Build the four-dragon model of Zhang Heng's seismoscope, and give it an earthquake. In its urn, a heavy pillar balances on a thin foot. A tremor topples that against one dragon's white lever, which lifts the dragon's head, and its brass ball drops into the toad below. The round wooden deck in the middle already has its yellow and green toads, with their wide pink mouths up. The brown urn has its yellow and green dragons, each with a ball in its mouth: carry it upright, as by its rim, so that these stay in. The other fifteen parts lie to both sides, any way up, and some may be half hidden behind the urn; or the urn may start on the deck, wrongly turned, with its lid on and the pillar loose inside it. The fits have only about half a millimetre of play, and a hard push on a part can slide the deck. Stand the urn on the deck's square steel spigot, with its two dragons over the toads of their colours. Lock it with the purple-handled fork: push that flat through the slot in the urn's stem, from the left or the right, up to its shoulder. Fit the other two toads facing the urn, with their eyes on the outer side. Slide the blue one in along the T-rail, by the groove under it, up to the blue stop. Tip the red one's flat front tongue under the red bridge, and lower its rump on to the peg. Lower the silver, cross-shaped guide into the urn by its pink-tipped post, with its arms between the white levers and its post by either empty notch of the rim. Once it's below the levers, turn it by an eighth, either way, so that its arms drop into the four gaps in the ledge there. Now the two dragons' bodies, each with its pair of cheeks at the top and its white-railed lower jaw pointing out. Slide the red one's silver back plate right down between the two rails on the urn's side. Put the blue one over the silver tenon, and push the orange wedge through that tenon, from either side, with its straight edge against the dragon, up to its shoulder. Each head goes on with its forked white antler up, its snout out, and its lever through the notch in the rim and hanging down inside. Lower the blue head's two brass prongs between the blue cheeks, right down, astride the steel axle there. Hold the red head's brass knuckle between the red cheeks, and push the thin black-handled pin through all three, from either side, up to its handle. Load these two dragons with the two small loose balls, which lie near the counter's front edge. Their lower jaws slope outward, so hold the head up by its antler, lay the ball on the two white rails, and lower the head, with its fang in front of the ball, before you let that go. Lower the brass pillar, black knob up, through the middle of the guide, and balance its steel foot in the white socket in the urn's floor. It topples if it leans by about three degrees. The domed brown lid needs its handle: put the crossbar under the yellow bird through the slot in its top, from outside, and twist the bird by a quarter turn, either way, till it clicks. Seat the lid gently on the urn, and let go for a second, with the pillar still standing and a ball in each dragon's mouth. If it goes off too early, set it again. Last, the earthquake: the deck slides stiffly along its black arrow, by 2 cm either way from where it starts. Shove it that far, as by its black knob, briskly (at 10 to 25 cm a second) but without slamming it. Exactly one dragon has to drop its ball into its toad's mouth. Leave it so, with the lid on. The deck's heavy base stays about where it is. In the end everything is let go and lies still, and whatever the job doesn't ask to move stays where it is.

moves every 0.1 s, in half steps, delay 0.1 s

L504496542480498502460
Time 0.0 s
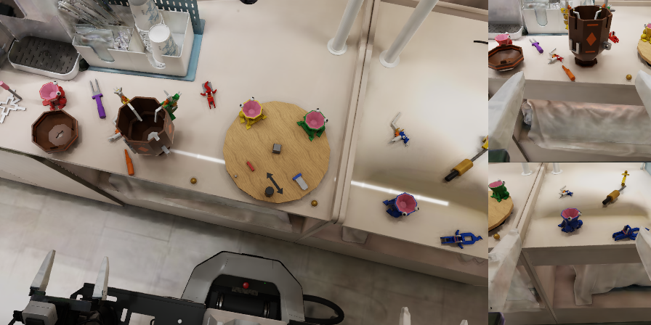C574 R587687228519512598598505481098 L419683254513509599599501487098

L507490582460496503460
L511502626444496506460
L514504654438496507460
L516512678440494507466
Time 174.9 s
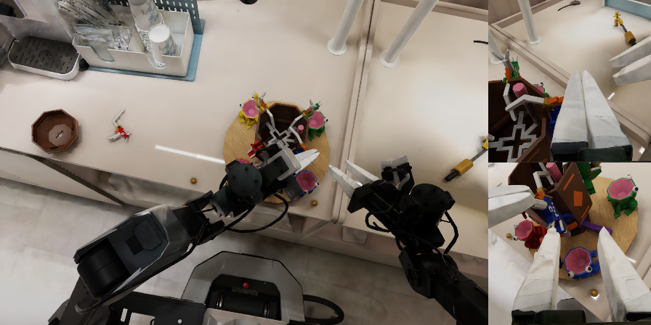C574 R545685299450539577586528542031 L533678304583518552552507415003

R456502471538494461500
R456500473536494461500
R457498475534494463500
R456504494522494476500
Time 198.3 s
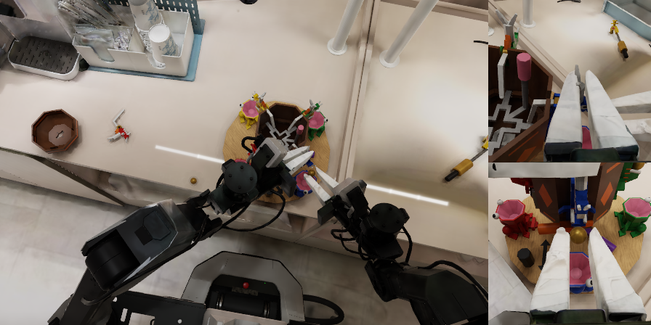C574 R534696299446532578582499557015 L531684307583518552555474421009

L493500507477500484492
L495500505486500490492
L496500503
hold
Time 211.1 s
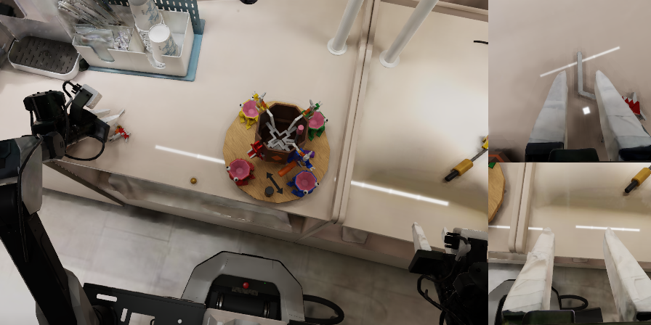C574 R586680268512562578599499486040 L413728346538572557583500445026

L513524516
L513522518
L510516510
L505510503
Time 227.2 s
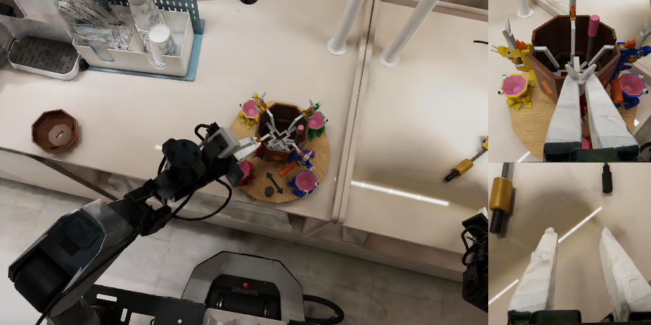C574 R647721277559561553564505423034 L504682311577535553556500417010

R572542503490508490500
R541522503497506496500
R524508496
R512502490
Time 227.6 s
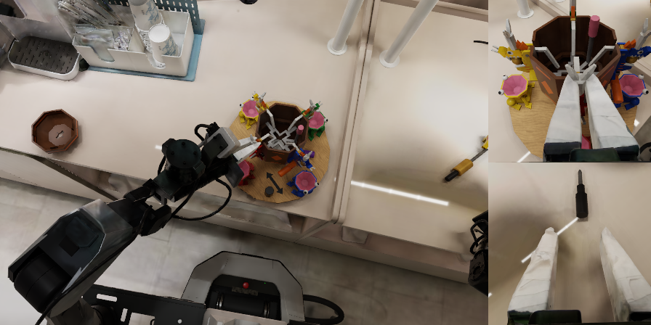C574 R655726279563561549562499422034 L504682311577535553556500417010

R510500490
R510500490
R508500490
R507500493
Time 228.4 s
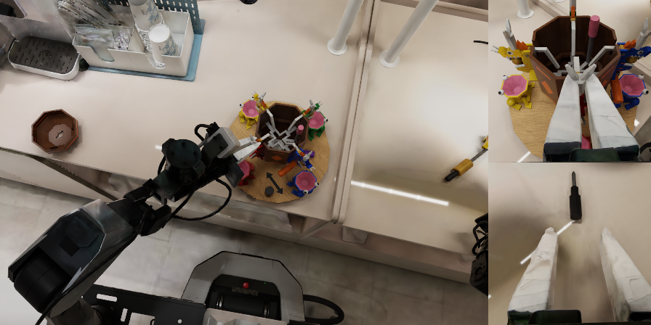C574 R656726278563560548561499421034 L504682311577535553556500417010

R514514512502498498500
R527528524503498495500
R528534521
R522528518
R520518519
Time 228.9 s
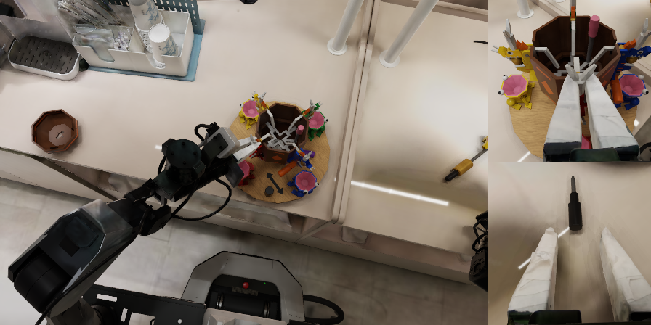C574 R661731281565559549561499421034 L504682311577535553556500417010

R520516519
R512514512
R505508505
hold
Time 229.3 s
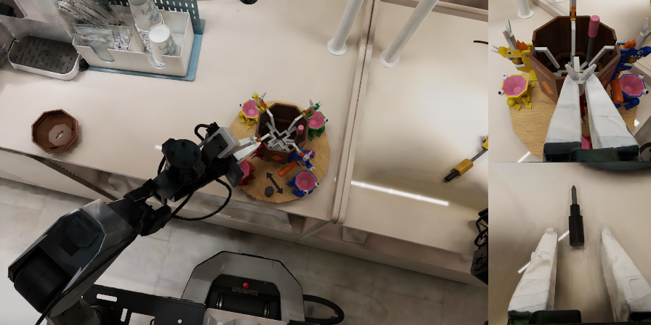C574 R664732283565558549561499421034 L504682311577535553556500417010

hold
hold
hold
R498502500500498500466
R498502500500498500466
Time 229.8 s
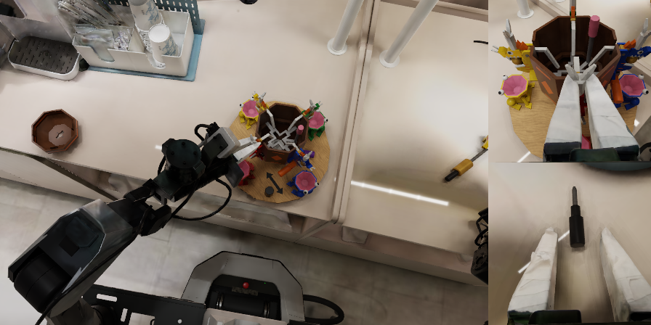C574 R664732284565558550561499421022 L504682311577535553556500417010

R500502498500500500479
R500502498500500500489
R500502500500500500489
R500500500500500500489
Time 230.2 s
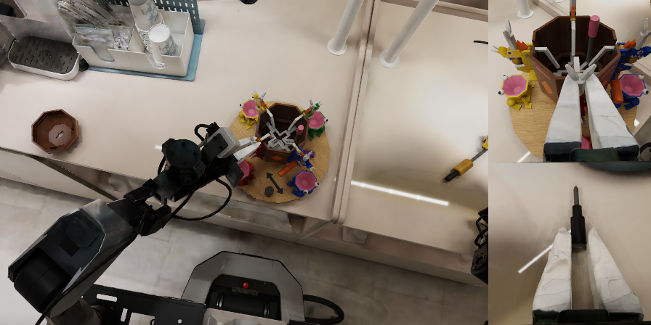C574 R664732284565558550562499421012 L504682311577535553556500417010

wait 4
R496474503
R493446505500498500490
R451432511505476493490
R416424521512456486490
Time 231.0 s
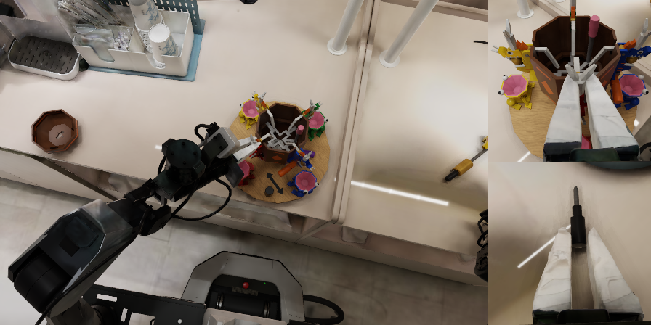C574 R662725284563557553566498424012 L504682311577535553556500417010

R372436511510442486490
R348436514507432484490
R338428515511428482490
R340428515515430481490
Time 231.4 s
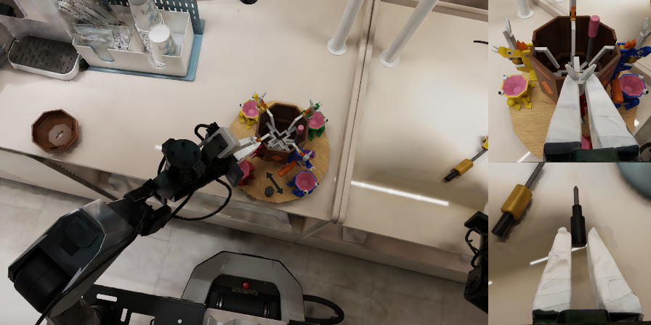C574 R638713286540546579591493458012 L504682311577535553556500417010

R337434511515432481490
R337434509517432481490
R337434508520430478490
R338436505520430478490
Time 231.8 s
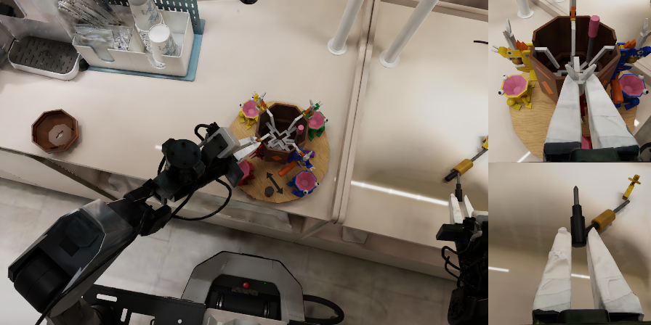C574 R609700288505533594598481501012 L504682311577535553556500417010

R336438504523428480490
R334436502525428479490
R335440500529430478490
R335438496531430480490
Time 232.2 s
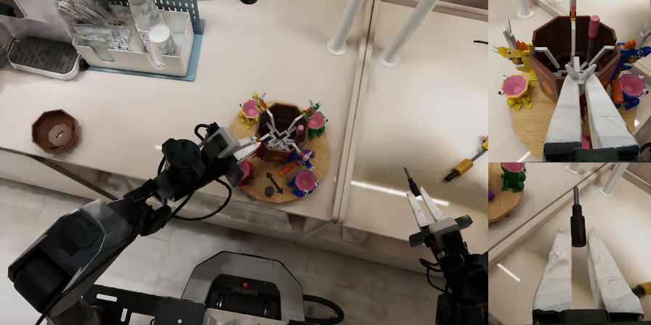C574 R579689288465521591584463540012 L504682311577535553556500417010

R335440496533430480490
R334438494535430481490
R336444491533430482490
R338448493533432480490
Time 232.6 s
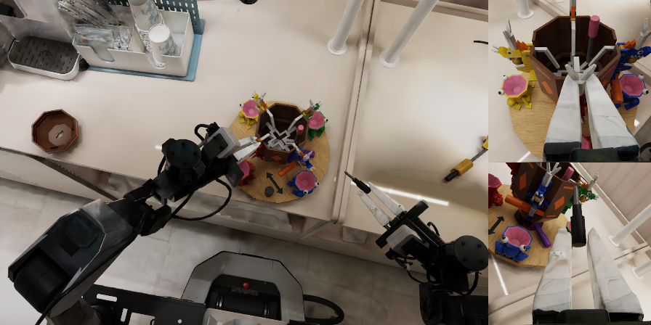C574 R550679287429510570553442562012 L504682311577535553556500417010

R368454492526446485490
R397458490521458490490
R439474491511476496490
R468484494504488499490
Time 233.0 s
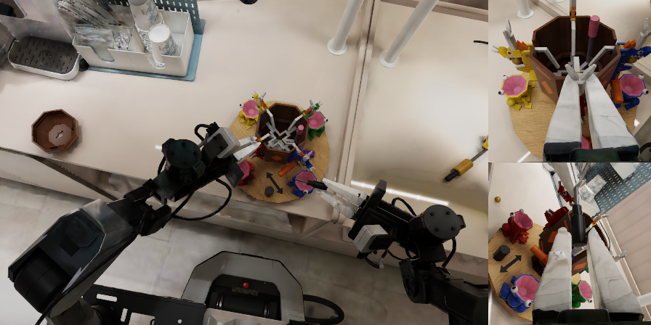C574 R532673286414509550530430564012 L504682311577535553556500417010

R482494493500494500490
R484494493
R484492493
R484492493
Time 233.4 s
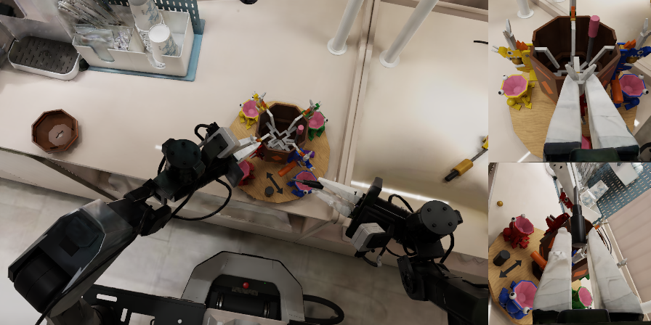C574 R531673286413509549530430565012 L504682311577535553556500417010

R489494494
R493496495
R497498496
hold
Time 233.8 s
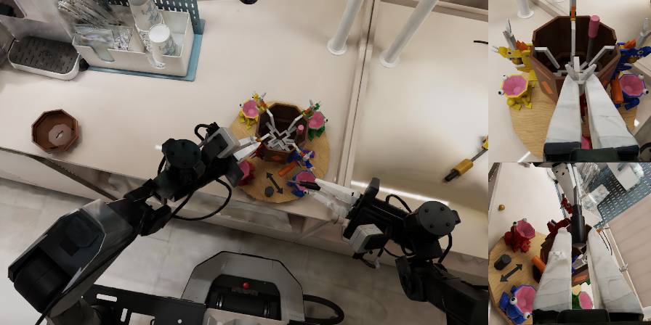C574 R530672286413509548529430565012 L504682311577535553556500417010

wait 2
L498504498499502496491
L495506497501504494491
L494514499
L496520501
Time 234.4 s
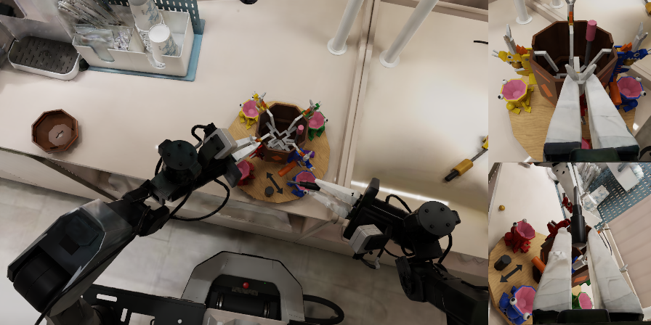C574 R530672286413509548529430565012 L503681311579531552555500416010

L500520500
L500512500
L500506500
hold
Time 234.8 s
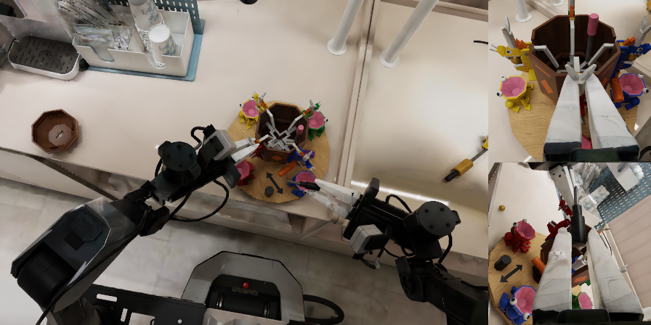C574 R530672286413509548529430565012 L503683311579531552555500416010

hold
L500504500
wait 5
L500506500
L500510500
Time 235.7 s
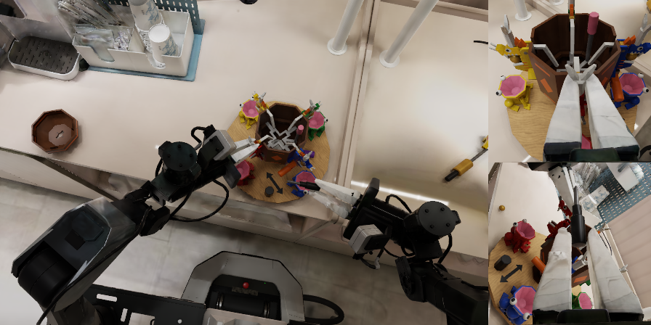C574 R530672286413509548529430565012 L503683311579531552555500416010

L500516500
L500516500
L500512500
L500506500
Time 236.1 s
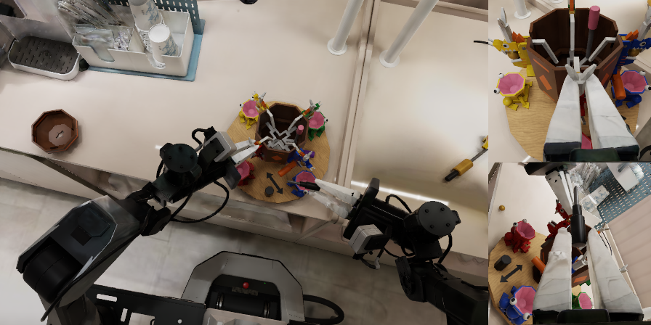C574 R530672286413509548529430565012 L503686311579532552555500416010

hold
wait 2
L500504500
L500508500
L500512500
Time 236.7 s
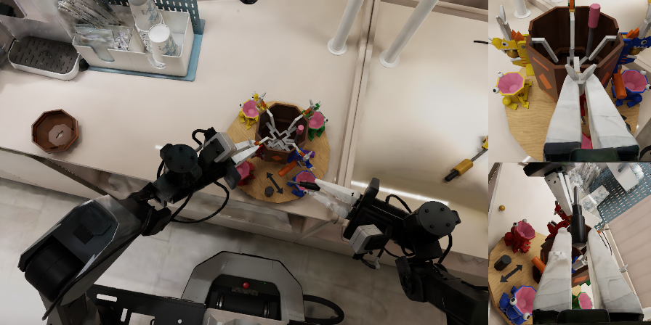C574 R530672286413509548529430565012 L503687311579531552555500416010

L500514500
L500508500
L500506500
hold
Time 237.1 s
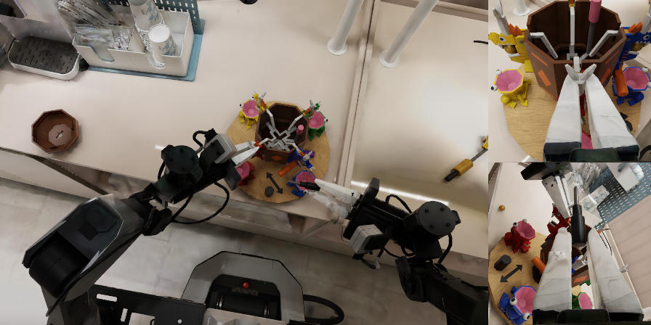C574 R530672286413509548529430565012 L503688311579531552555500416010

hold
R485522517495518493490
R472542534491536485490
R455556533487544482490
R451560531485546482490
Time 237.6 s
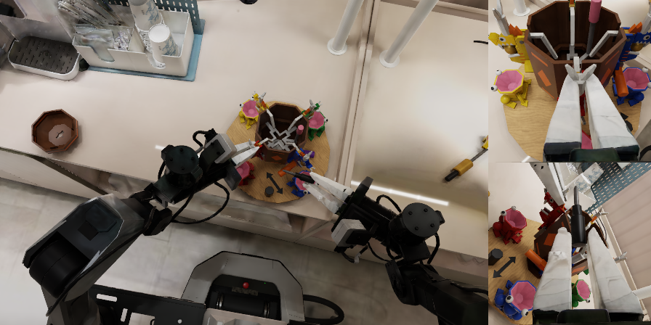C574 R527677292427517566538429559012 L503688311579531552555500416010

R453562519482546481490
R457560510482546481490
R465540500489546486490
R472532493496548487490
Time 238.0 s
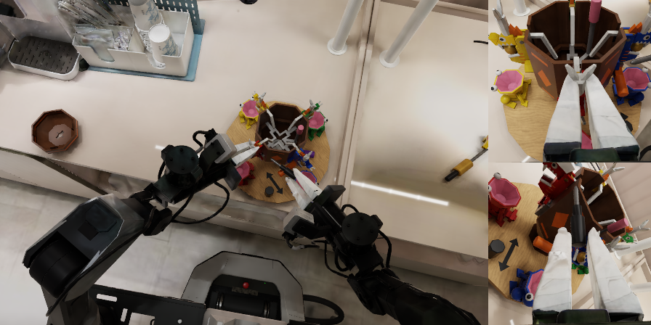C574 R521688296458533585550430551012 L503688311579531552555500416010

R478524490498544490490
R477518488499536492490
R479510508499518496490
R476504525
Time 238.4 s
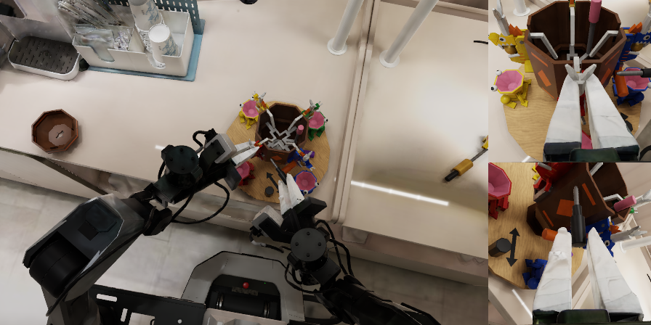C574 R518691294483535592557427539012 L503688311579531552555500416010

R490502524
R501502514
R505504507
R505504507
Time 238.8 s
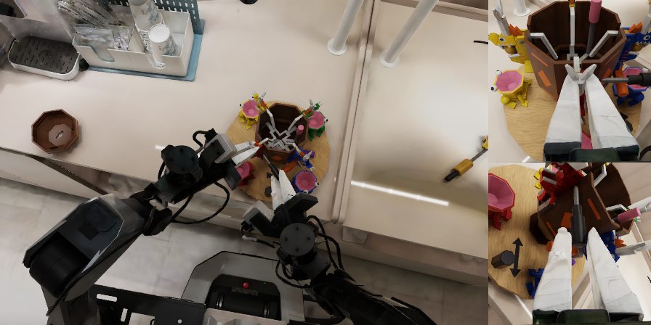C574 R516691296482535592557428539012 L503688311579531552555500416010

R505504507
R505502503
R505500503
R505500503
